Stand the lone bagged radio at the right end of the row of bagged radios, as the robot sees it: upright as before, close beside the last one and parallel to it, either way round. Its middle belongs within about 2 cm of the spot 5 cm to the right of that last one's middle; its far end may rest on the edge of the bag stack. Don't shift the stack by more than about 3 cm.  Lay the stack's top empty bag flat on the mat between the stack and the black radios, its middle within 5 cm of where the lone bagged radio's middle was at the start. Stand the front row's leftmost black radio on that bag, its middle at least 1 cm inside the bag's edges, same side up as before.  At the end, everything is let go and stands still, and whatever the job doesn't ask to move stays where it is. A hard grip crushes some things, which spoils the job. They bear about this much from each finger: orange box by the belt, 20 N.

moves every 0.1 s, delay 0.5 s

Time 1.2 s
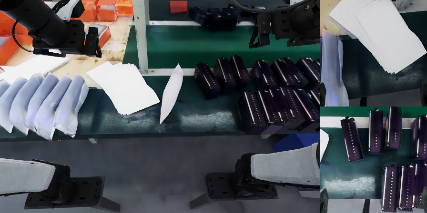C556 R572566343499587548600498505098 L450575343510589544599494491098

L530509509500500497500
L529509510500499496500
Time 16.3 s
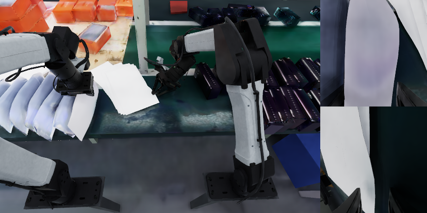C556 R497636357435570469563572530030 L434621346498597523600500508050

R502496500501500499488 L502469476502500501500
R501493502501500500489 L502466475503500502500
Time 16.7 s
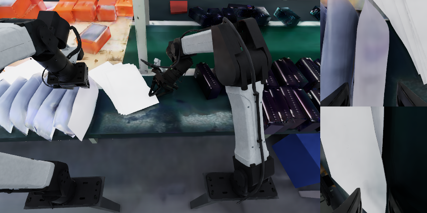C556 R495636356436570468563572529021 L434609345498595531600500508050

R502491501 L501473474501498501500
R502488500 L500477477500498501500
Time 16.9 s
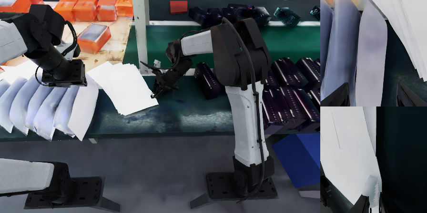C556 R496637355437571468565570529012 L434603342498594534600499508050

R502486500 L500482479500499501500
R502485500 L500485482
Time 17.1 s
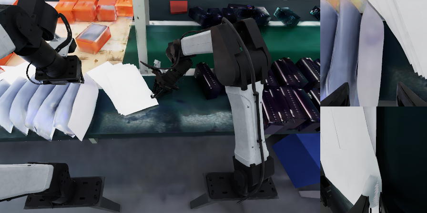C556 R496637355437571468565570529012 L435597340498593537600500507050

R500484501 L500490485499499501500
R500481501501500503490 L500495491
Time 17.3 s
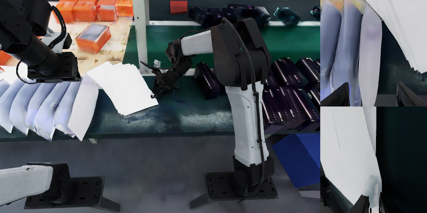C556 R496637355437571468565570529012 L435591336497591540600500507050

R500478500502500504490 L499500494
R500476500502501504490 L499502496
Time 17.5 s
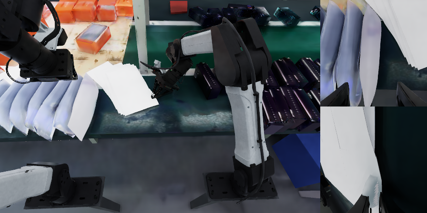C556 R496637355438572468566569529012 L436587334497591542600500508050

R500475501503500505490 L499501497
R501476500502500505490 L499501498
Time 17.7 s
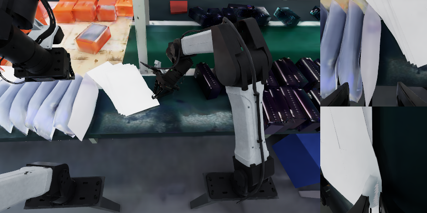C556 R497637354440573467567569529012 L436584331497590543600500507050

R501479498501500504490 L499501498
R501481499501500504490
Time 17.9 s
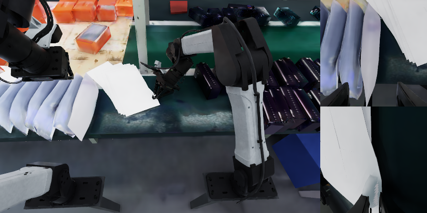C556 R497637354440573467568568528012 L436583330497590543600500508050

R500483500501500505490
R500485501501501505490
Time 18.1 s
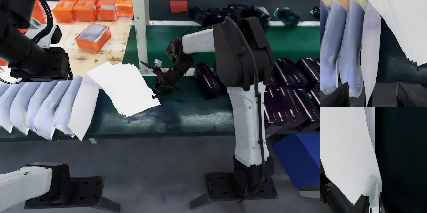C556 R498635354440573467568568529012 L436583330497591542600500508050

R499486502502500505490
R498486501502500505490
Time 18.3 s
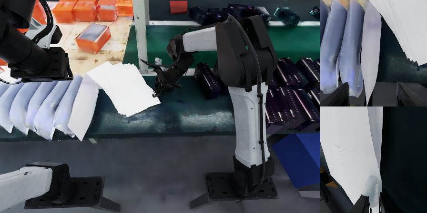C556 R498634353440573468567568529012 L436583330497591542600500508050

R498486502502500505490
R498487501501500505490
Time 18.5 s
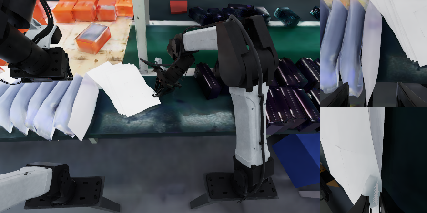C556 R498633353441574467568568529012 L436583330496591542600500508050

R498491501500500504490
R499495500499501503490
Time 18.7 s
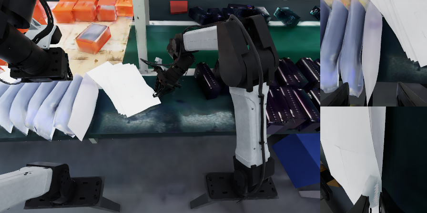C556 R498633353441574467568568529012 L435583329496591542600501509050

R499498501
hold
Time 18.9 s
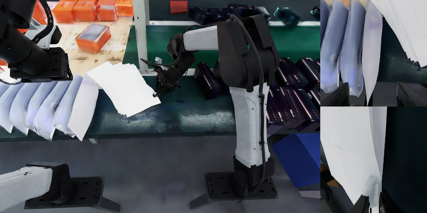C556 R498632353441574468567568530012 L435583329496591542600501509050

hold
hold
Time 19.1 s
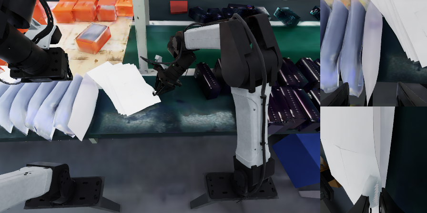C556 R498630353440573468566568531012 L435583329496591542600501509050

hold
hold
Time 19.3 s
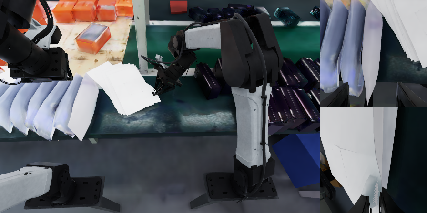C556 R498629353438572468565569530012 L435583329496591542600501509050

R508497492
R516493484
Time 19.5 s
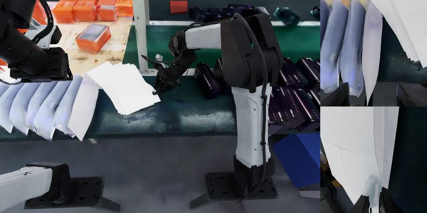C556 R498629353438571468565570530012 L435583329496591542600501509050

R525490476502501500490
R530488475504502500490
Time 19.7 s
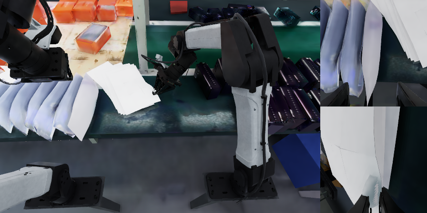C556 R498629353438571468565570530012 L435583329496591542600501509050

R528492477504502499490
R528499479508507497490
R530506481511512494490
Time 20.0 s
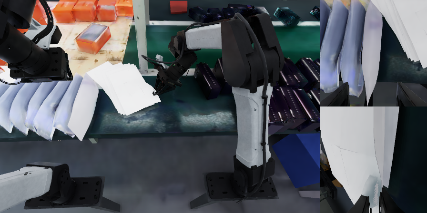C556 R499629351438571467565570529012 L435583329496591542600501509050

R534511480513516492490
R535511488515519491490
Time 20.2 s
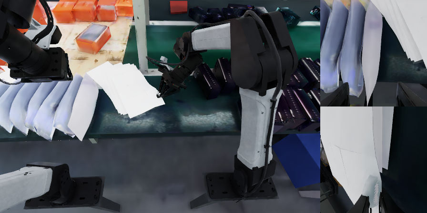C556 R503627347437571468566570527012 L435583329496591542600501509050

R536513493516521490490
R537515494515522489490
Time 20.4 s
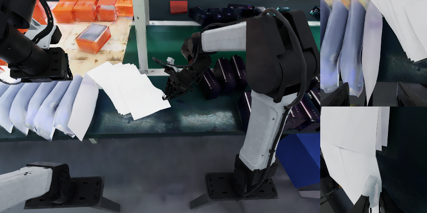C556 R508624342436571471566570527012 L435583329496591542600501509050

R536517498514520490490
R534518502512518491490
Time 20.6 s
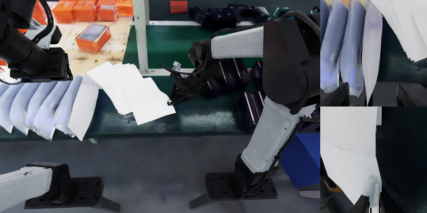C556 R513624336436573477569568525012 L435583329496591542600501509050

R531522508508512493490
R529524510505507494490
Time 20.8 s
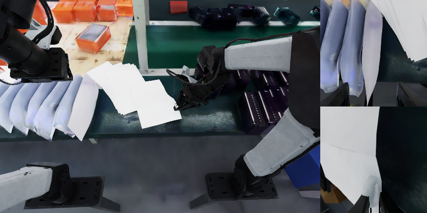C556 R518625331436576488573565523012 L435583329496591542600501509050

R520519511503503495520
R511514508503500496520
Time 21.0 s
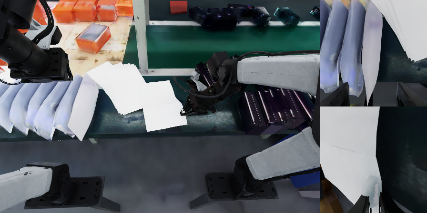C556 R524626327439579499577560519012 L435583329496591542600501509050

R505509505502498496516
R504508503502498497500
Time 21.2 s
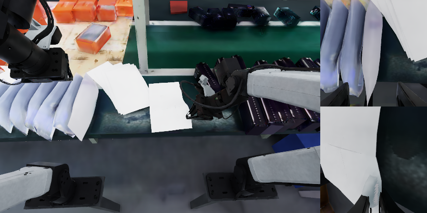C556 R529628326441580508580557516012 L435584329496591542600501509050

R504508503501499497500
R504508503500500497500
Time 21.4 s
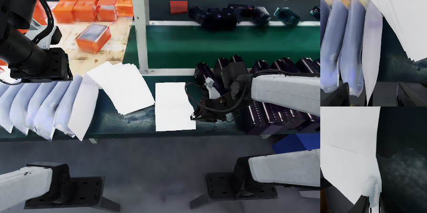C556 R533631326442581512582556512013 L435583329496591542600501509050

R511502499500500497500
R518495495
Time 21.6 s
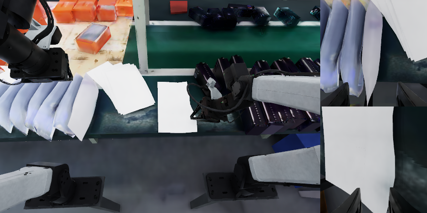C556 R534632327443581513582556513030 L435583329496591542600501509050

R520480494501503494505
R516467494502506491505
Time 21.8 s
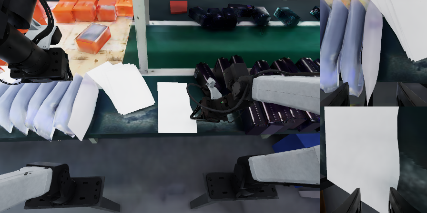C556 R534632327443581513582556514030 L435583329496591542600501509050

R513453497503509487508
R513448498502513484505
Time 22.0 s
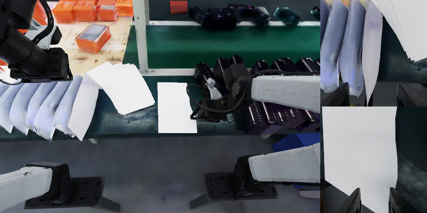C556 R535633328443581513582555514030 L435583329496591542600501509050

R523454496500514482508
R535461494498516480505
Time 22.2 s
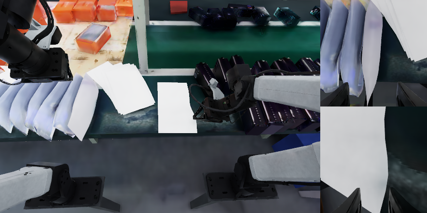C556 R538633328445582514583554513031 L435583329496591542600501509050

R545475493497514481508
R550484494498511483506
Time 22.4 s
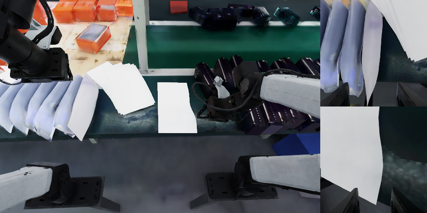C556 R541627327449584518586550512036 L435584329496591542600501509050

R550490495499508485500
R548490497500504486505
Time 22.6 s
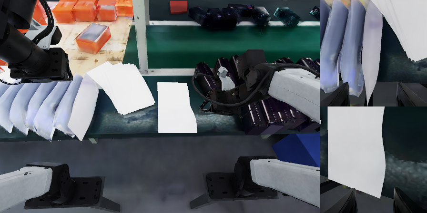C556 R542618329456586525590543511041 L435584329496591542600501509050

R547488500502501486505
R545487501502500486500
